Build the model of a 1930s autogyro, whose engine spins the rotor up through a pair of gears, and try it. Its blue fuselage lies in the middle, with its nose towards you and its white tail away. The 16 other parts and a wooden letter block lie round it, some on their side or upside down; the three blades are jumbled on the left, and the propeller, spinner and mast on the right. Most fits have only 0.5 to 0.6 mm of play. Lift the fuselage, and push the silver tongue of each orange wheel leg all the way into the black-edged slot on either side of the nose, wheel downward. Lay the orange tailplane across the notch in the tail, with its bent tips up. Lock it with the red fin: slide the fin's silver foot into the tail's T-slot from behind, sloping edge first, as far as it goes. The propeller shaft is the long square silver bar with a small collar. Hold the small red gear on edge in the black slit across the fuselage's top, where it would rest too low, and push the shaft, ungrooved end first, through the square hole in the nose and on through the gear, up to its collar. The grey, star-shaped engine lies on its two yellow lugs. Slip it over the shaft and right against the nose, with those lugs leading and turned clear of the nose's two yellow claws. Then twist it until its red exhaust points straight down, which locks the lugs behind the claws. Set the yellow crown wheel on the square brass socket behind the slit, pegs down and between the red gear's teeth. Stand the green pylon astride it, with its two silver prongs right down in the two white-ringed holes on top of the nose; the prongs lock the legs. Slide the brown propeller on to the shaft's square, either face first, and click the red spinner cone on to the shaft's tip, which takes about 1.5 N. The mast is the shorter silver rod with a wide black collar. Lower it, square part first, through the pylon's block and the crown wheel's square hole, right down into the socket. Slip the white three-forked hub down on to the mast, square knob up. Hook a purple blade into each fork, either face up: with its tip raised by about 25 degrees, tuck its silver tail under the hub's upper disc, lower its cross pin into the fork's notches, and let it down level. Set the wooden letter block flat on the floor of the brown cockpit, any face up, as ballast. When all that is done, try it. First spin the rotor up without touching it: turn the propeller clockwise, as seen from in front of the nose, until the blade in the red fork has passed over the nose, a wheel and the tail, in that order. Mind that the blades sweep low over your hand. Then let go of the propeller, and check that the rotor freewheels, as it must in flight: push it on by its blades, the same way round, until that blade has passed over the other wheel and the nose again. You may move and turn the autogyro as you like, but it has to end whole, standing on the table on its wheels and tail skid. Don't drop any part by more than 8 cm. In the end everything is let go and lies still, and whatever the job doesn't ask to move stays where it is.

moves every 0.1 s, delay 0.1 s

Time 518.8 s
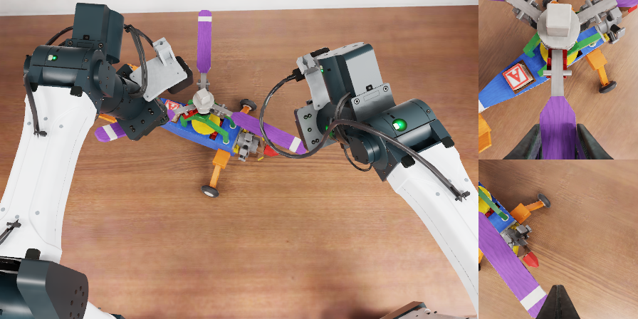C569 R529665333477583551592501539000 L467672335531591526560502420025

hold
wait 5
L499500501501502499490
L499500502501504498490
L498500502502506498490
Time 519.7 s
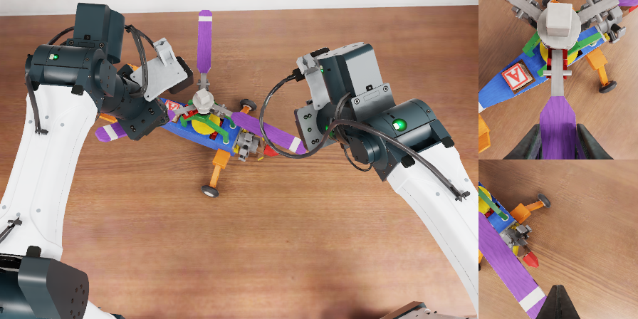C569 R529665333477583551592501539000 L468673336532591525560502420025

L499501502502507497490
L498499502502506498490
L499499501501504498490
L499499501501503498490
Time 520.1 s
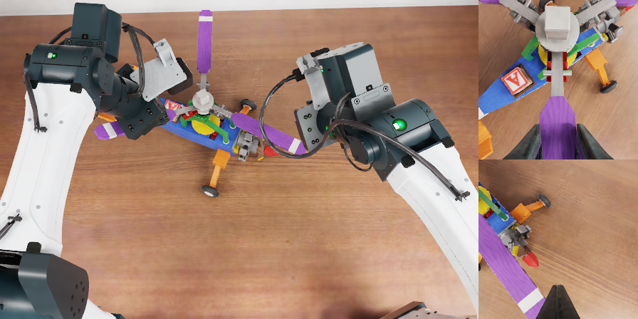C569 R529665333477583551592501539000 L468673336534591525556501417025

L499498501
L499498500
hold
L500499500502501498490
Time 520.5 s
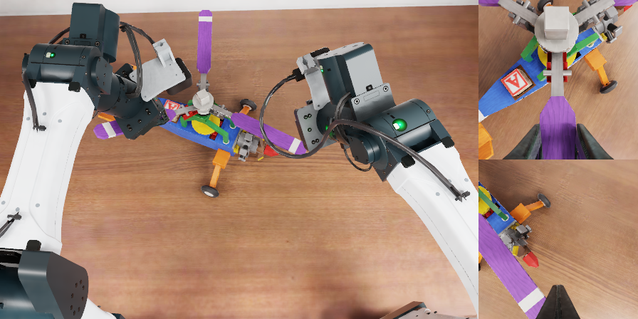C569 R529665333477583551592501539000 L467673336535590524555501416025

L500501500502500496490
L499503499503500495490
L499505495502500495490
L500503493503500495490
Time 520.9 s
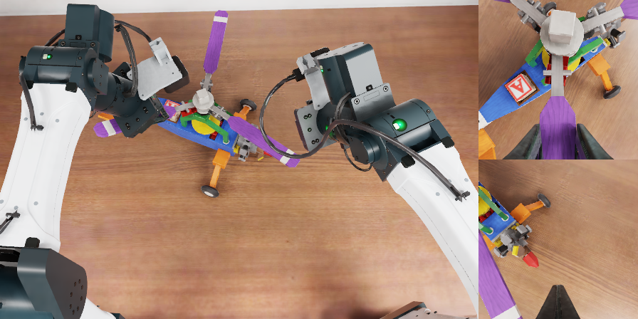C569 R529665333477583551592501539000 L467674338539588527555501416025

L500503492502500495490
L500504492502500495490
L500505493502500495490
L500505492502500495490
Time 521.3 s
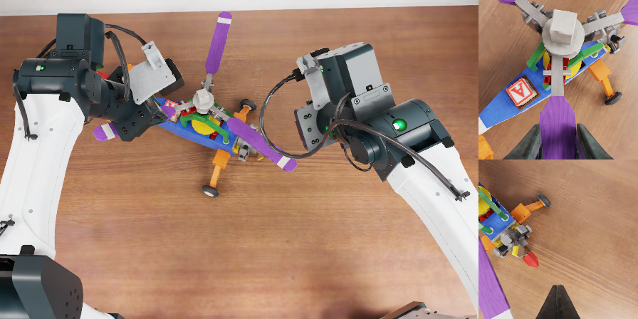C569 R529665333477583551592501539000 L467675338545584531555502416025

L501505493502501495490
L502504493501501497490
L503503494
L503502494
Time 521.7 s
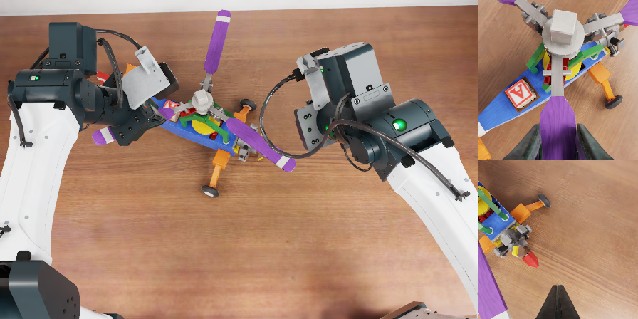C569 R529665333477583551592501539000 L466675337547582532555501416025

L503502495
L503502495
L502502496
L501502497
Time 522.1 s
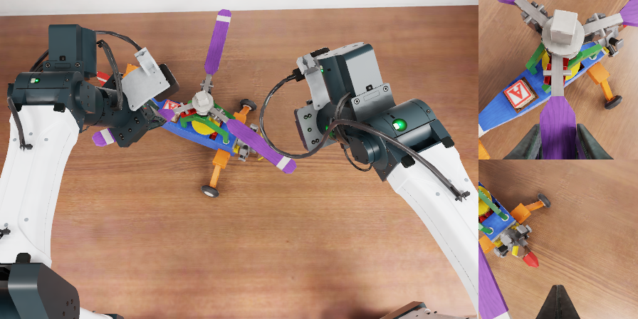C569 R529665333477583551592501539000 L466676337548582533555501416025

L500502497
L499501498
L499501498
L499501499
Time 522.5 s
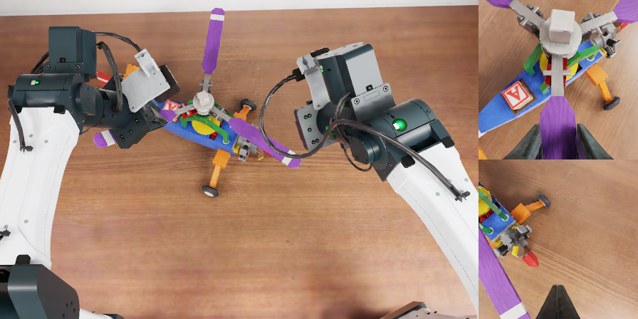C569 R529665333477583551592501539000 L467676337549581533554501416025

L499501499
hold
L499501499
hold
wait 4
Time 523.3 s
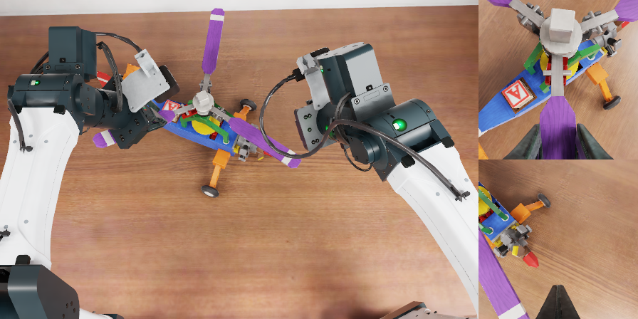C569 R529665333477583551592501539000 L467676336548581533555501416025

hold
hold
L499502500501501498490
L499503501502503496490
L498504502503505495490
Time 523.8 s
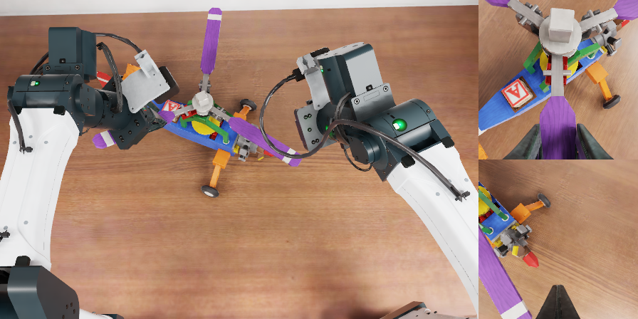C569 R529665333477583551592501539000 L467676336548581532554501416025

L499503504505506494490
L498503505505507493490
L498504505505507493490
L498504505506507493490
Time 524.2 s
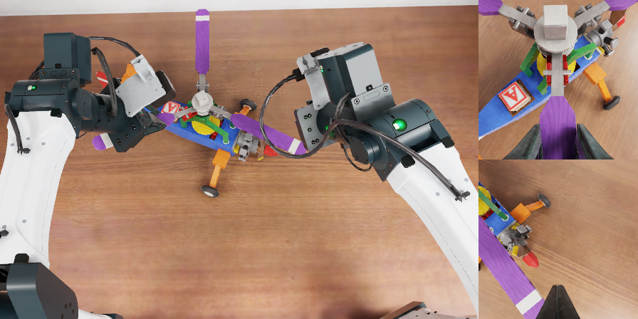C569 R529665333477583551592501539000 L466677336553578533551501414025

L498505505505508492490
L498505505505507491490
L499505504505507491490
L499506503506505489490
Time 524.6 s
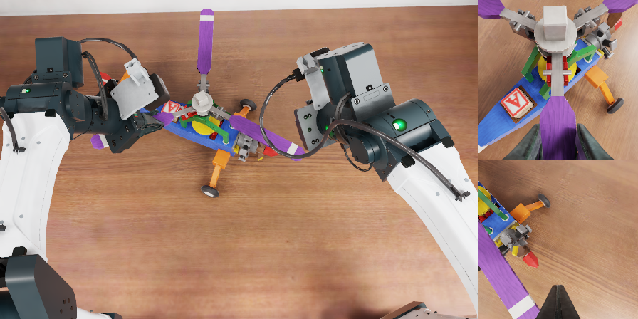C569 R529665333477583551592501539000 L465678337560573534546503411025

L500507503506504488490
L500505502504503490490
L500503501502503495490
L500501502501502497490
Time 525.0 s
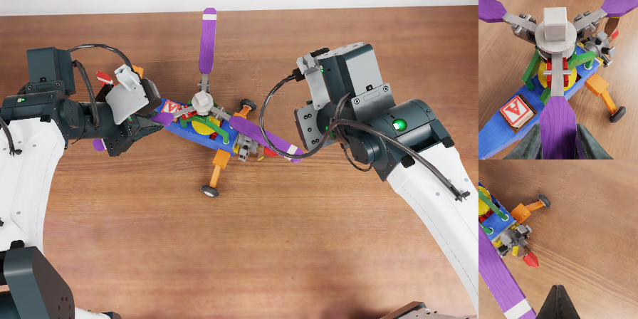C569 R529665333477583551592501539000 L465680337566566535545503411025

L501501502501502498490
L501501502501502498490
L500501502501502498490
L501501502
L501501502
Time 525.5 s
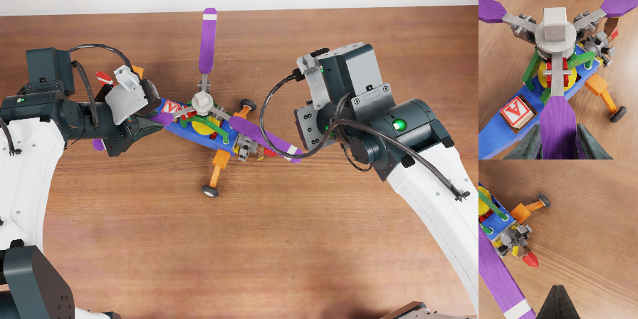C569 R529665333477583551592501539000 L465680337567565535544503410025

hold
hold
hold
hold
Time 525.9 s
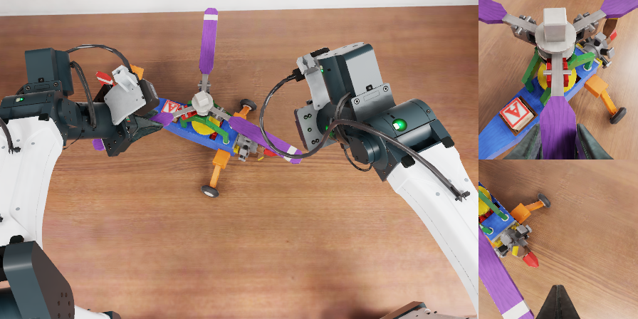C569 R529665333477583551592501539000 L465680337568564535543502410025

hold
L499500501500499500526
L499500501500499500526
L499500501500499500521
